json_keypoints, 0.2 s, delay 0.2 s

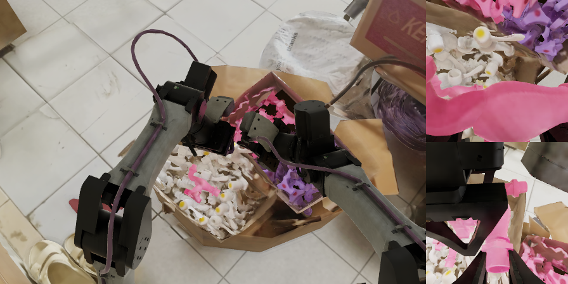R 363 -34 537, 43 73 -53, 90 -40 17, 16. L 361 22 506, 2 -40 -92, -40 -84 36, 59. Camera 10 50 1299, 42 -2 -91, -2 -100 1
{"right": {"points": [311.9, -121.6, 601.0, 346.9, -26.7, 534.1, 379.4, -41.2, 540.2]}, "left": {"points": [359.6, 69.8, 616.3, 345.7, -10.8, 520.2, 377.3, 55.3, 492.1]}}

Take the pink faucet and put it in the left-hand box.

{"right": {"points": [311.4, -121.7, 592.3, 352.0, -32.4, 522.4, 370.0, -40.7, 525.1]}, "left": {"points": [362.1, 70.9, 613.5, 348.0, -12.0, 519.1, 380.4, 54.3, 489.6]}}
